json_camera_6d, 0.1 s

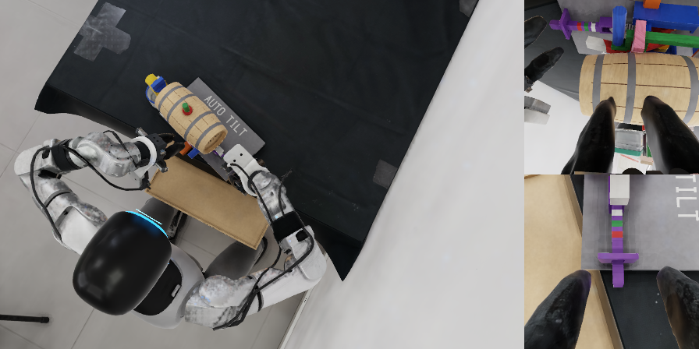R -52 -12 1183, -41 -26 88, 71 -70 13, 49. L -191 -68 1090, 54 -25 81, -71 -65 27, 21. Camera 1220, 0 -19 -98
{"right": {"position": [-0.052, -0.012, 1.183], "rotation": [-0.576, -0.672, -0.466, 0.708, -0.695, 0.127], "gripper": 0.049}, "left": {"position": [-0.191, -0.068, 1.090], "rotation": [-0.456, 0.717, 0.527, -0.710, -0.650, 0.269], "gripper": 0.021}}

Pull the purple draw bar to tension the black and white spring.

{"right": {"position": [-0.052, -0.012, 1.183], "rotation": [-0.577, -0.672, -0.464, 0.707, -0.696, 0.127], "gripper": 0.049}, "left": {"position": [-0.192, -0.068, 1.090], "rotation": [-0.458, 0.721, 0.519, -0.710, -0.648, 0.274], "gripper": 0.021}}
